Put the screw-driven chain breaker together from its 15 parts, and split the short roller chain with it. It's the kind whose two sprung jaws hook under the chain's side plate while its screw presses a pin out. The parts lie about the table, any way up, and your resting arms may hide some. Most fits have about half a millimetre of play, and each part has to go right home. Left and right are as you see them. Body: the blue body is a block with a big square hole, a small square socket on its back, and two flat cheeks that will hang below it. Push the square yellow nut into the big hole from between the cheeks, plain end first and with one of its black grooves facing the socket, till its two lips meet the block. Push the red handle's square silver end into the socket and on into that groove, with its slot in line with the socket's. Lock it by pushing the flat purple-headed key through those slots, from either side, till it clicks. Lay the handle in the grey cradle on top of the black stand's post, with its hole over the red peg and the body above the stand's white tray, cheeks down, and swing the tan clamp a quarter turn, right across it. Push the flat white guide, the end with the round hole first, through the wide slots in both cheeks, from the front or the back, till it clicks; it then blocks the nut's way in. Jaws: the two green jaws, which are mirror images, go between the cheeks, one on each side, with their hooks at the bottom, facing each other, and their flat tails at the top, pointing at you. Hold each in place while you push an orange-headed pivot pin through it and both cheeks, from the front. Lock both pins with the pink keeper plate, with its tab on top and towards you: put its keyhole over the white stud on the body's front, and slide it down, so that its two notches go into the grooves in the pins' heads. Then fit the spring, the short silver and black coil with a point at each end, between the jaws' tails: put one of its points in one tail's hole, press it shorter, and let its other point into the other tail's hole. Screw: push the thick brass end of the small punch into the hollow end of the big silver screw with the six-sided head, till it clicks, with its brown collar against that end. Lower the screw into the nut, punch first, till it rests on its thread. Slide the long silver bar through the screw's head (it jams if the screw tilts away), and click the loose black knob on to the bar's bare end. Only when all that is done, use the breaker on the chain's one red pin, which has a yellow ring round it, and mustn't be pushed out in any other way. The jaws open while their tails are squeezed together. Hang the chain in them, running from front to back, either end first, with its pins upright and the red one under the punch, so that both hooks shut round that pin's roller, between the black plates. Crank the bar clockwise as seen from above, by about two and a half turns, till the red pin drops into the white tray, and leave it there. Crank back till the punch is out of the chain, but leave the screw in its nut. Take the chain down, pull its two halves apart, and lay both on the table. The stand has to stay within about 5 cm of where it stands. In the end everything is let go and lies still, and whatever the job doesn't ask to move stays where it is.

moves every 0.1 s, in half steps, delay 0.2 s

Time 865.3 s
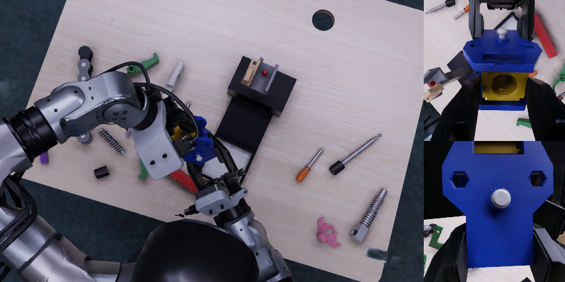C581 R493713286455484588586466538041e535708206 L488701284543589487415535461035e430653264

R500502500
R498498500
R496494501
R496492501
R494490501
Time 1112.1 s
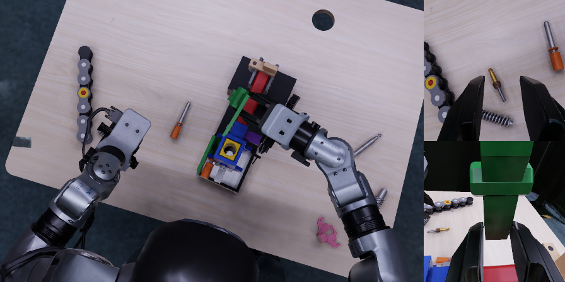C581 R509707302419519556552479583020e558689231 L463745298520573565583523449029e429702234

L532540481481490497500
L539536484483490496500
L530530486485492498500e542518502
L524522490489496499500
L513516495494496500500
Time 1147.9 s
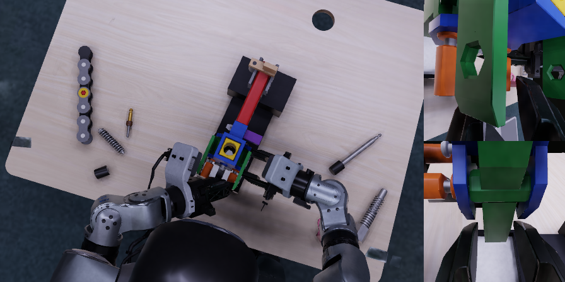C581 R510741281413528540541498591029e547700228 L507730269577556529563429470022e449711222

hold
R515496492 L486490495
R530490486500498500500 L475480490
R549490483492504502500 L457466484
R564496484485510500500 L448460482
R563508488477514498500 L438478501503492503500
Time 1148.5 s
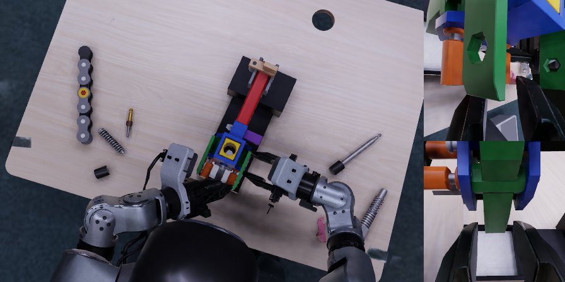C581 R514740280413528540541498591029e549699226 L505729268577557528563429470022e447710222

R550518495470516497500 L433502519506486509500
R535518499474514496500 L443514527507486511500
R534522496473514492500 L438520534508484516500
R533524492473514490500 L432524540511480518500
R530528488473514490500 L429526539509478520500
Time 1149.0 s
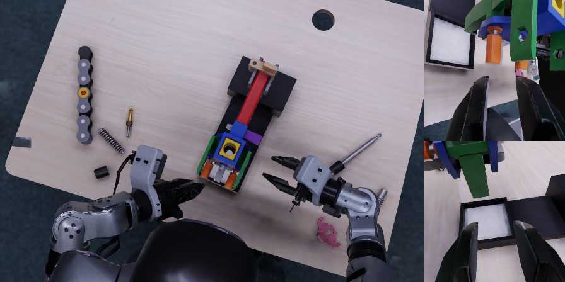C581 R525742278418537543550512586029e555697223 L493727269573559534568432472022e440707219

R527528485472514488500 L424522544514478521500
R531530482472514487500 L424518548517478525500
R529528482474512486500 L427516545516480523500
R530530478473512484500 L427510545521480526500e479484491
R534532471470514479500 L422506549526480529500
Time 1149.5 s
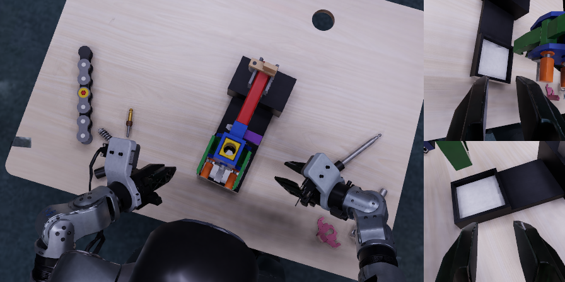C581 R531748276426552543560523577029e559694220 L479731277560564549579444476022e437705217

R529526476477510483500 L438502539520486524500
R526526471475510482500 L444490541524490523500
R530528465473512476500 L439484542530490528500
R536526454469512469500 L430476549536490534500
R537526449467510467500 L434466548538494536500
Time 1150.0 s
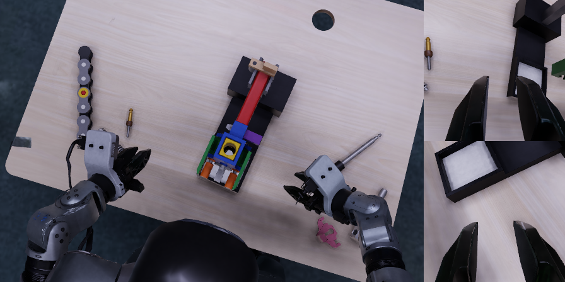C581 R537753271437568538569527567029e562691218 L467731285545563563589460477022e434703216

R540522447468510465500e512486483 L445458545537500534500
R540520445470508464500e508490483 L453452541535504532500
R543508450473506459500 L465452532530504528500
R547502451475506457500 L471456524525504525500
R543498448477506458500 L479472516516500515500
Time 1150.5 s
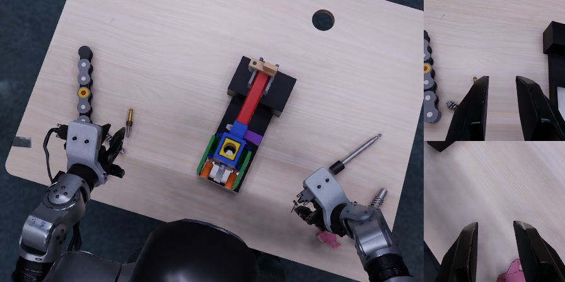C581 R543758260458587523580524556029e565687215 L457724294532554578594486470022e431700216

R538496453480504464500 L484482510509498510500
R531494461484502471500 L487492505506496507500e486488501
R527492468485502475500 L486494503503498505500e485486500
R523490476488502478500 L490494502
R522490480491502480500 L491496504
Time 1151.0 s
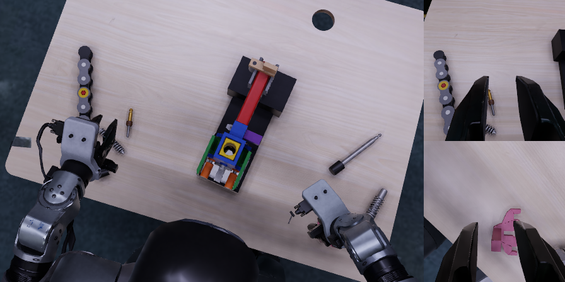C581 R550758251482598510585511551029e567685214 L455720296530550581595496468022e428699216

R519490485494502483500 L489496505503496503500
R516492490496502484500 L488496503503496505500
R513494495498500490500 L488496503503496505500
R511494495498500490500 L488496503e488488501
R513494493498500490500 L488496503e488486501
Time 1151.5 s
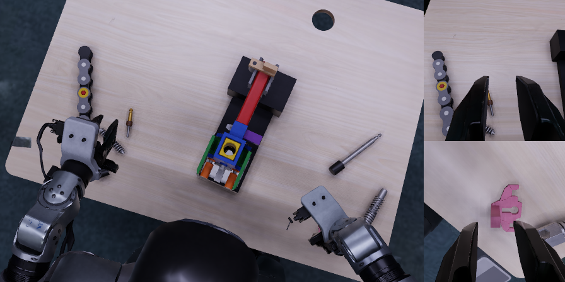C581 R552756247493600504586504550029e567685215 L456720296531550581594495467022e427698217

R514492490497502488500 L488496503
R513492493497502488500 L491496504
R511496493498502492500 L490498502
R509498496 L490498502
R510498499 L488496503
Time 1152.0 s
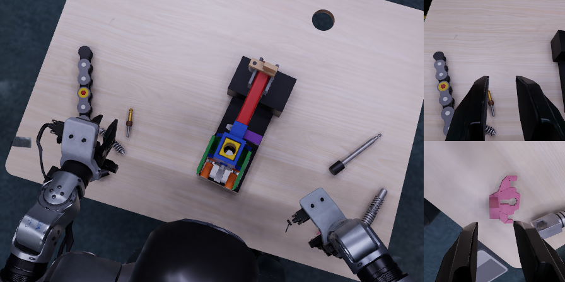C581 R553755245499600502586500550029e566685215 L455720296530550581595496468022e426696216

R511498501 L488496503
R508498500 L488498503
R510498499 L488498503
R510498499 L488496503
R510498499 L488496503
R510498499 L488496503
R510498499 L488496503
R510500499 L488496503
R510500499 L490496502
R510498499 L493498504
R510498499 L497498503
R510498499
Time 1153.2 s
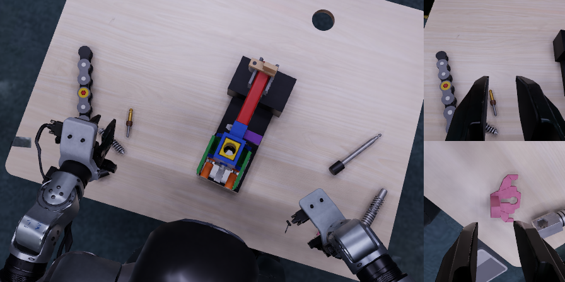C581 R553755245499600502586500550029e566685215 L455720296529550582595497469022e426696216

R510498499
R510500499
R508500500
R508500500
R506500499
R506500499
R506500500
R506500500
R506500500
R506500500
R504514499
R501528498498502499500
R501528498
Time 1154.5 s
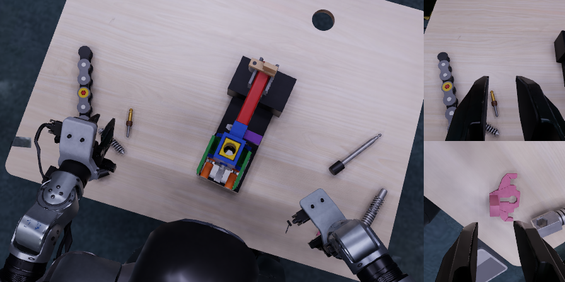C581 R553755245499600502587500550029e566686215 L454720296529549582595497469022e426696216

R507526494
R508524498
R508524500
R506520499
R507518496497500497500
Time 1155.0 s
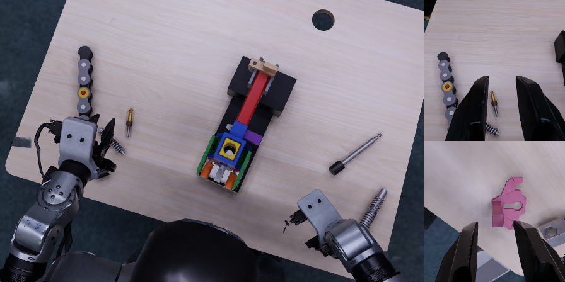C581 R553760245499600501587501549029e565688216 L454720296529549582595497469022e426696216

R506514499
R505514497
R506512500
R506514500
R506510499
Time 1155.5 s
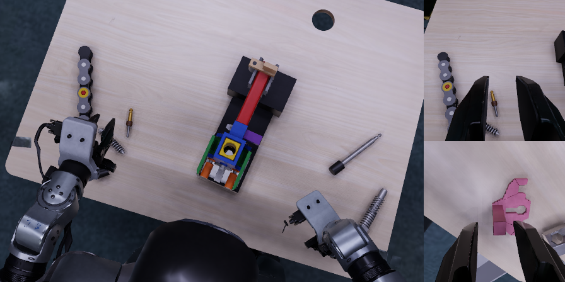C581 R553764244499600500587501549029e563689216 L454720296529549582595497469022e426696216

R506506500
R506502499
R504502499499500496471
R504502499499500496471
R504502499499500496485
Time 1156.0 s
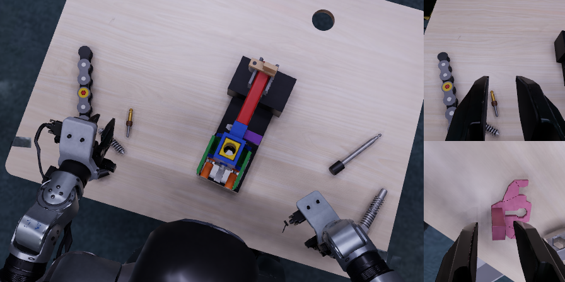C581 R553765244499600500587501549022e563690217 L454720296528549582595497469022e426696216

R506500500500500498491
R506500499500500498491
R506502499500500498491
R506502499
R506500499
R506500499
R506500499
R506500499
R506502499
R506502499
R506502499
R502476500 L502490501511510501505
R500450500500500502491 L505480503524520504505
R485430512513504509491 L509476502533528506500
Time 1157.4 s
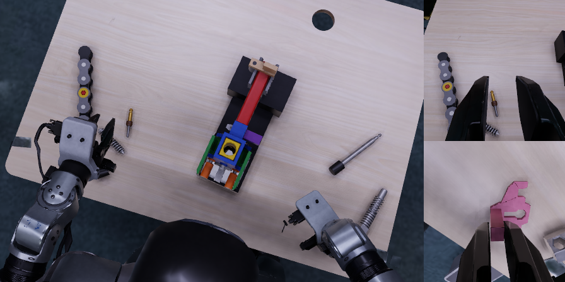C581 R553765244500600500587500549010e563690216 L454720297529549582595498468023e426696216

R473426525525506516491 L516472500534532506500
R464430538533510523491 L520472499533532508500
R464432546537510524491 L522472497533530508500
R459436550541510525491 L524476496531530509500
R463434551543510524491 L525476494531530509500
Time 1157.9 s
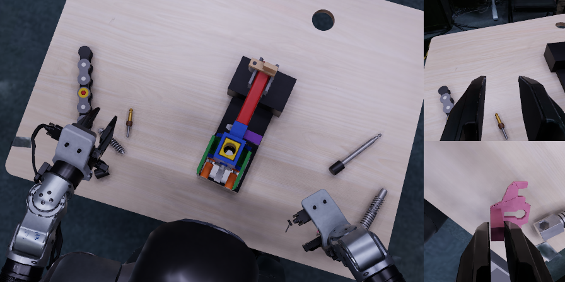C581 R551752247493599511589502545010e567685210 L456714297544531584586511451026e426694213

R463432551543512524491 L529476493532530511500
R463432551541512525491 L531476492532530511500
R463430551541512525491 L531478492532530513500
R467430550543512522491 L531478490530530513500
R469430547541512523491 L532478490531530515500
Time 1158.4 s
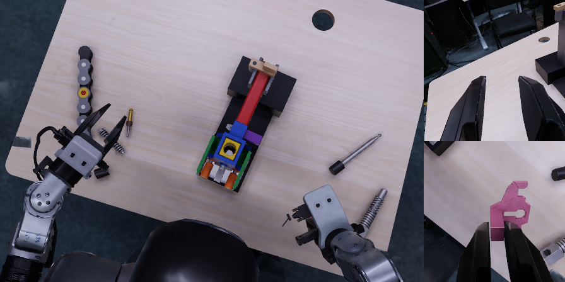C581 R543739255478589539592506538010e567682201 L462708297560515579573531439026e426695215

R469430547543512522491 L534478489531530515500
R467428548543510524491e480522470 L536480489531530515500
R466430544541510523491e476526471 L536480489529528515500
R470428545542512520491 L538480486529528517500
R473430542540512521491 L540480486529526517500
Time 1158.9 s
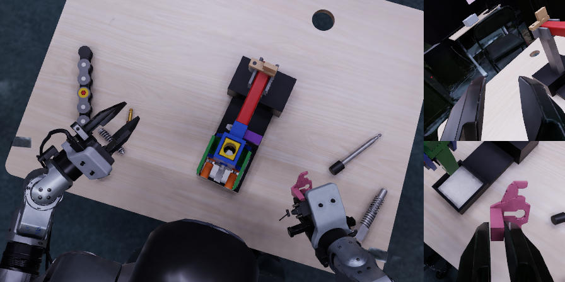C581 R536726263469570565594513532010e565683194 L469703295575505566554554435026e426697220

R471432540541512523491 L540480488530526519500
R471432538540512521491 L542480487528526520500
R470432535540512521491 L542482487528526522500
R467434533538510521491 L544482485528524522500
R467436533539510523491 L546480484530524521500
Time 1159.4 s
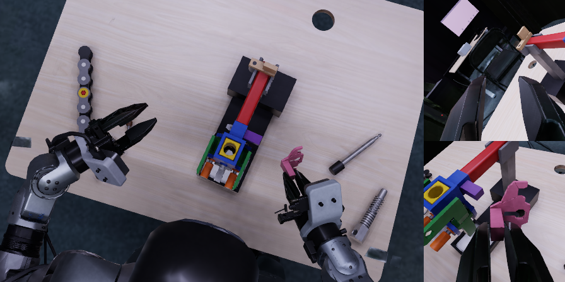C581 R530712273467542584594520527010e558690191 L477698293585504552532575442026e425698226

R467436531539510523491 L547480484529522524500
R467434531539512523491 L547480484529522524500
R469438531536512522491 L548480486529520526500e507504535
R469440531534510520491 L548482486529520526500e507506537
R470444528534510520491 L550482485529518526500
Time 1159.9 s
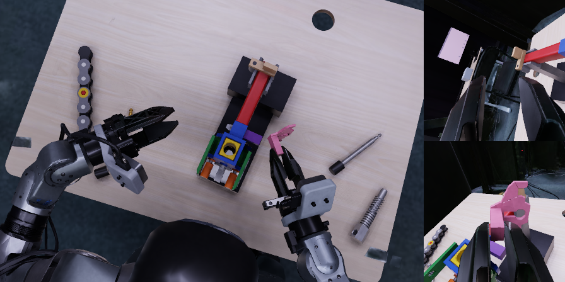C581 R523698280471510595592529525010e550699192 L487693291592510538508591459026e424698234

R474454521529508517491 L552484485527516526500
R477462516524506514491 L552484485528514528500
R483478506512502507491 L554484484528514528500
R488486501507500502491 L550486485525512527500
R491494498 L535494491517508518500
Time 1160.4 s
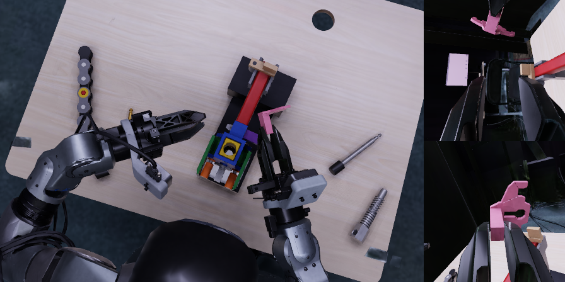C581 R519688286478487597590535525010e542705197 L498688288593520529484597482026e426698243

R493494498 L529498491512506515500
R493494498e509498502 L527498493510504514500
R493494496e509496502 L529492493512504514500
R491494496 L523496494509502512500
R493494496501498506491 L516498496506502509500
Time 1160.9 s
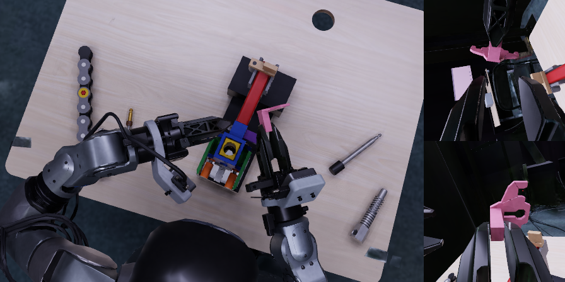C581 R518688287478485597591533525010e542705198 L506686286592529527470596498026e429696252

R493494498 L514500497504502507500
R493496498 L512498497503502505500
R493496498 L512496497505502505500
R493494498 L512496499505502505500
R491494496 L514496499505502505500
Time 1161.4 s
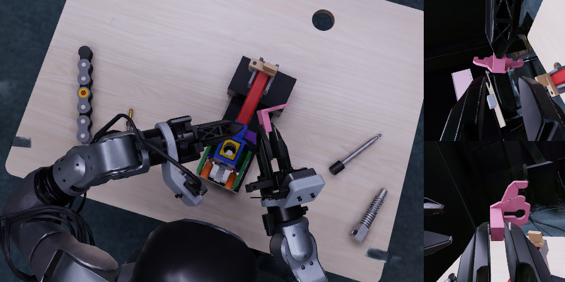C581 R518688287479485597591534525010e543704198 L509685285590533527465593504026e431696256

R491494496 L512496499
R491494496 L508498498e514508507
R493494498 Le511508501
R493494498 L502496500
R495494497 L500496502
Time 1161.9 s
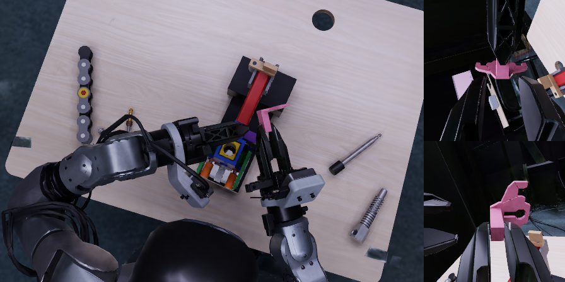C581 R518688287478485597591534525010e543705198 L511685284590535526462592506026e433695258

R495494497 L500496502
R495494497
R495494497 L500496502
R495494497
R495494497
R498498499
hold
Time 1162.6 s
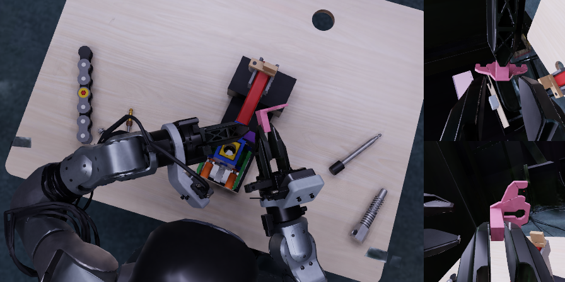C581 R518687286478485596590534526010e542705198 L511685284590535527462592507026e434696258

hold
hold
hold
hold
hold
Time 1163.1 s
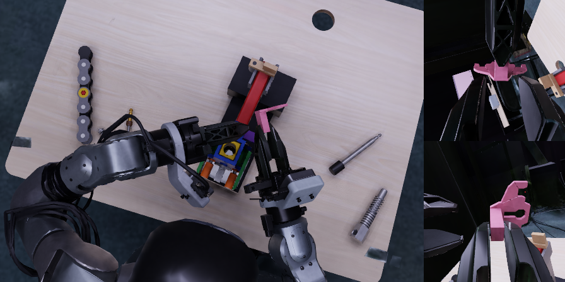C581 R518687286478484596590535526010e542705198 L511685284590535527462592507026e434696259

L513506503
L522510507499500502500
L527514508
L516514506
L512512505
L514510505
L516508506
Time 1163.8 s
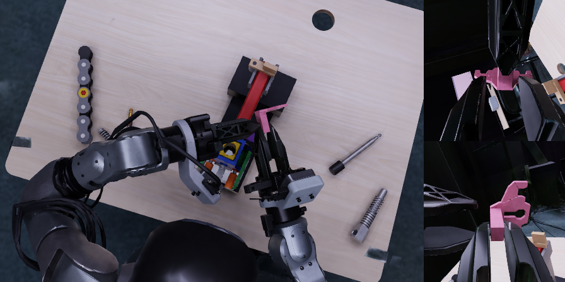C581 R518687286478484596590535526010e542705198 L515686285590536526462592506026e437697261

L516510506500498502500
L516508506
L513506503
L507504502
hold
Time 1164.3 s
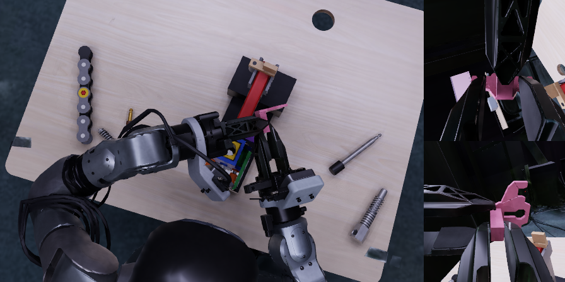C581 R518687286478484596590535526010e542705198 L518687287589536527461592506026e440697262

L500502500500500500473
L500500500500500500473
L502500500500500500486
L502500500500500500487
L500500500500500500487
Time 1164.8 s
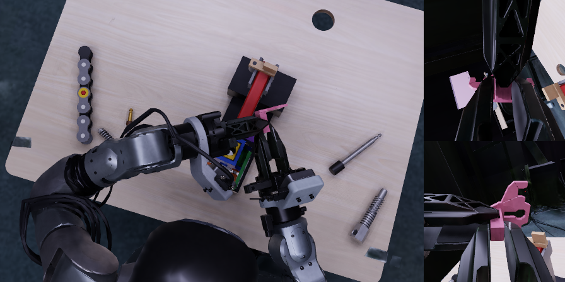C581 R518687286478484596590535526010e542705198 L518688287589537527461592506013e440698262

hold
hold
hold
hold
R498500500500500500514
R500500500500500500512
R500500500500500500509
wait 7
R500500498
R503500495
R502500493
R504500493
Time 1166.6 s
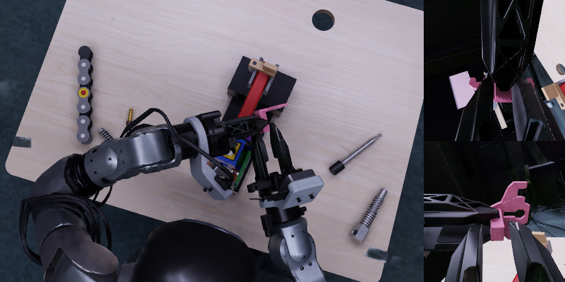C581 R518687286478484596590535526021e542705198 L518688287589537527460592506013e440697262

R504500493
R506498492
R506498490
R506498490
R508496490
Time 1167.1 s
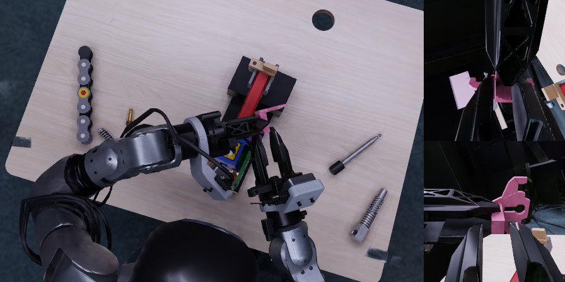C581 R517688285477485596590535527021e542704196 L518688287589537527460592506013e440697262

R505496488
R507496488
R507496486
R518518473495496505500
R527538460488490511500
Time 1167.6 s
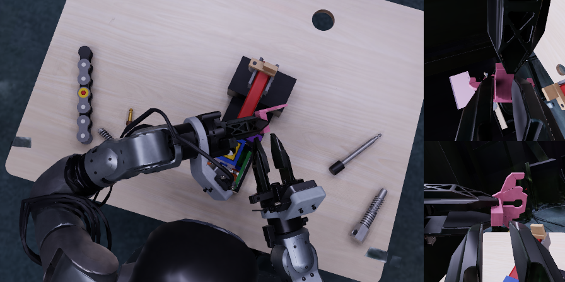C581 R518689282477485596589536527021e543703193 L518688287589537527460592506013e440697262

R526530471490494511500
R526536481487490514500
R527548483480484518500
R532564480470480522500 L473496499499506504490
R530562480467480525500 L443490496498512509490
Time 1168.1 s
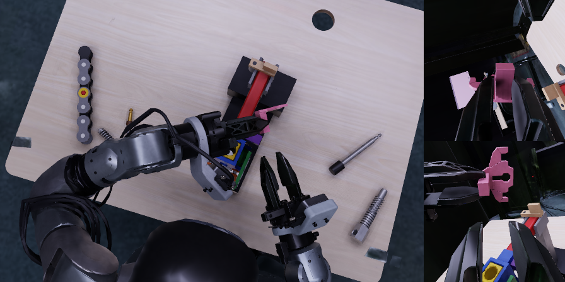C581 R521696276470491595584544531021e545698186 L518688287589537527460592506013e439697262

R524558481467480525500 L423490489495520514490
R522554482469480522500 L422486485493524514490
R518534489479488516500 L445486487496518509490
R518532489477488516500 L444490481497520513490
R515534488475486517500 L436500475495522520490
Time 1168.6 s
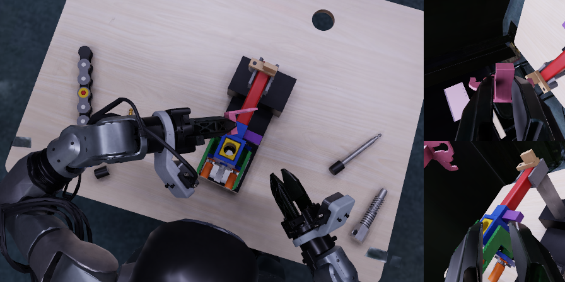C581 R525709271454506588569565532021e552693186 L505687286587546518452588509013e430690260

R516528492479488514500 L446502481496518517490
R515526492477488514500 L450506475496520517490
R512528489473484517500 L445516469498522525490
R511532487470480520500 L439528464498524533490
R507534486467480523500 L448530464499524535490
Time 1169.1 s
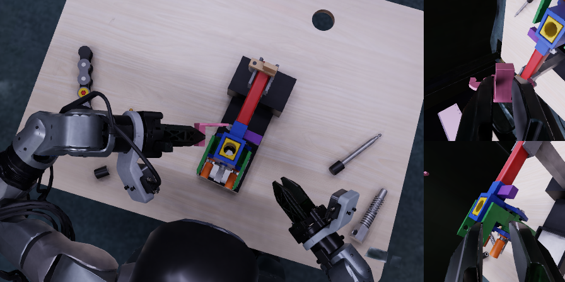C581 R526715268442513580557577529021e557691189 L494688281581558505442580516013e423682258

R505528486465480523500 L458538465501522537490
R502526485465480523500 L464546464500520539490
R499518486465480523500 L477552465502518541490
R497518486465480523500 L485556465503516543490
R493510487466480521500 L495562470505512546490
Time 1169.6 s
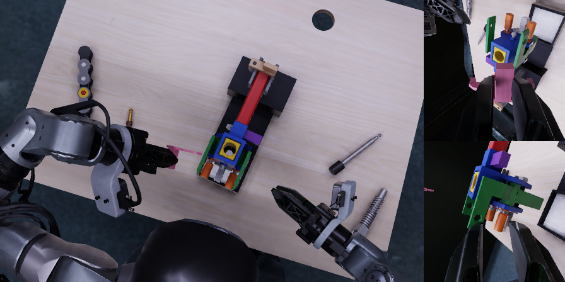C581 R524720265426518564538591518021e562689197 L484696273562578494426561528013e420675257

R491506490466480521500 L499566471504508547490e521488534
R492500492471484518500 L509566471504504547490e536504545
R495496497477488514500 L512568472504500547490
R500496500487496507500 L516562473502498541490
R505496503495500503500e494508501 L514556480502498539490
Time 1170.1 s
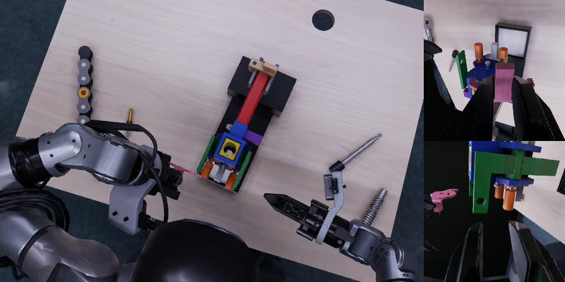C581 R521722263413518546521598501021e564689206 L486707267535594495415533541013e426673264

R508496506e493510496 L515546488504496534490e560500543
R513498509 L518540489503496530490
R515498511500504494500 L508530490501494520490
R513498509501506496500 L508526492500494516490
R513498509501506498500 L510520498501494514490e533490516
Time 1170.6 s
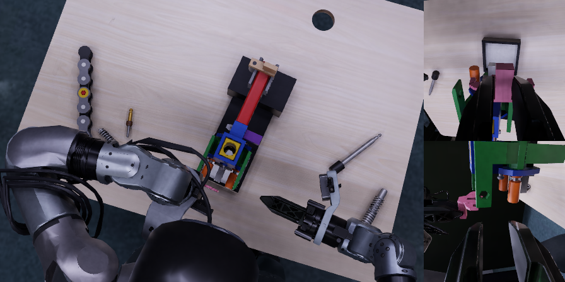C581 R519721262411517542517598497021e563691207 L492716263514599498411513543013e440678274

R511494510 L517518496503498512490
R511494512 L512520497501496510490
R511494512 L506514500502496508490
R511494512 L503508505504496507490e517476510
R511494510 L505506505503496505490e517470512
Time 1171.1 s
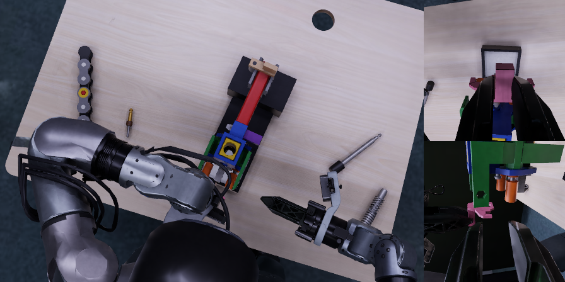C581 R520722261411518543518598497021e563691207 L495719261506600499410506542013e448677278

R511494510 L508510498500498506490
R511494512 L505514495498498507490
R511494512 L508510498500498506490
R511496510e496506501 L507506502501496506490e521474509
R511494510e496506499 L505504505e517474508
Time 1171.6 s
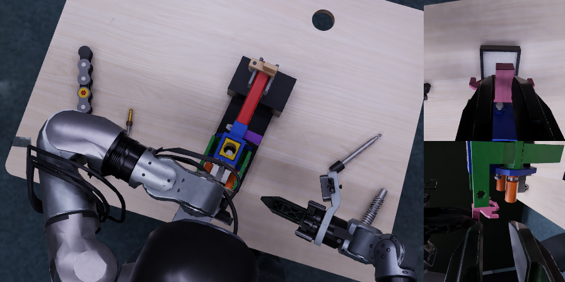C581 R520722261411518543518598497021e563691207 L496721261502600500409502542013e452674279

R513496511 L497506503
R513498509 L496506499
R511498510
R511498510
R511498510
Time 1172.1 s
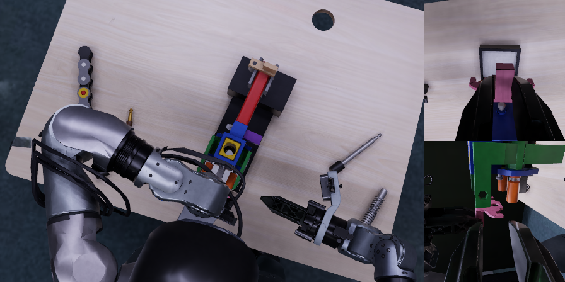C581 R519721262411517543517598497021e562692207 L497721261501600502409500542013e454672280

R511498510
R511498510
R511498510
R510498508
R508496506
R505498503
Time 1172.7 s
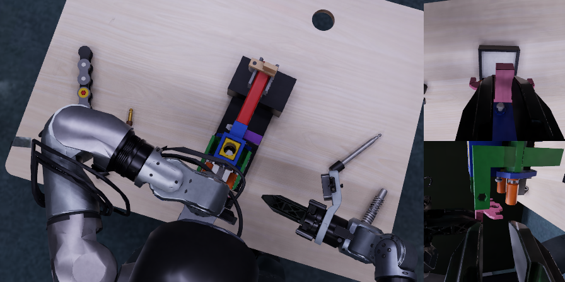C581 R520721262412518544518598497021e562692207 L497721261500600501409500541013e454671280

R503498503
R503498503
R502498501
R502498501
R502498501
R502498501
R502498501
R502498501
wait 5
L501500506
L504500509502502501490
L506502517
L509502520e509470504
L509502520e509464504
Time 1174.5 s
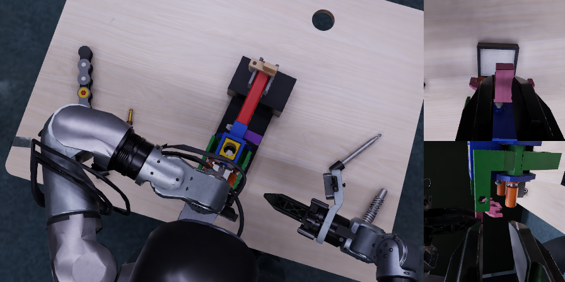C581 R521721263412518545519598497021e562691207 L498721263500600502409499540013e454671281

L504504517
L502508510
L504502507
L504500509e506480500
L507502511e509476502
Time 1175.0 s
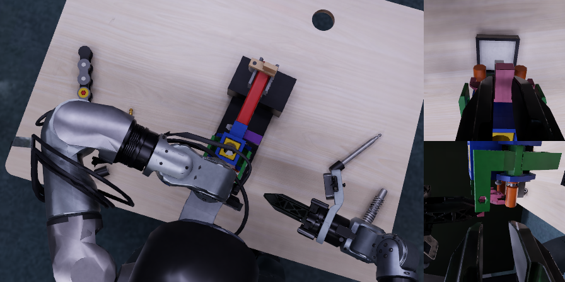C581 R521721263412518545519598497021e562691207 L499722267499600503409498541013e456666281

L504504509
L501506504
L502502501
hold
hold
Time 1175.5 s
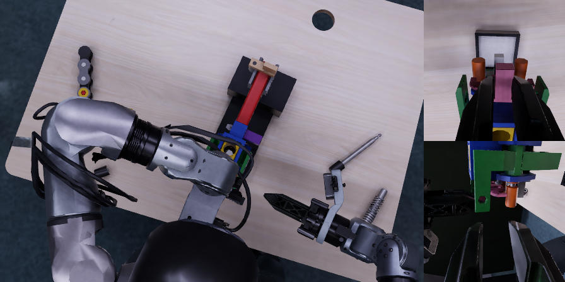C581 R521721263412518545519598497021e562691207 L500722269499600503409498541013e457663281

hold
hold
hold
hold
L502500500
